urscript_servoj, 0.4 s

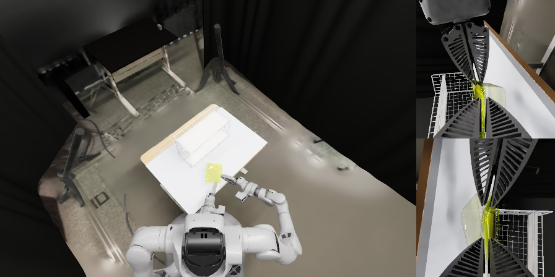R joints -61 -36 -2 -83 -82 56 -18, 454 -112 81, 52 81 -27, 14 23 96, 6. L joints 86 4 40 -104 102 27 4, 396 -63 83, 94 -23 -26, -25 7 -97, 7. Camera -111 -13 1447, 54 0 -84, 1 -100 0
servoj([-1.0726, -0.6359, -0.0268, -1.4520, -1.4280, 0.9811, -0.3212]) # right
rq_move(242) # right
servoj([1.5066, 0.0722, 0.7054, -1.8070, 1.7822, 0.4742, 0.0615]) # left
rq_move(240) # left

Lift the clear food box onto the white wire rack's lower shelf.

servoj([-0.9752, -0.5559, -0.0507, -1.3932, -1.4074, 0.9353, -0.2306]) # right
rq_move(255) # right
servoj([1.3840, 0.1390, 0.6224, -1.8313, 1.6850, 0.3340, -0.0155]) # left
rq_move(255) # left
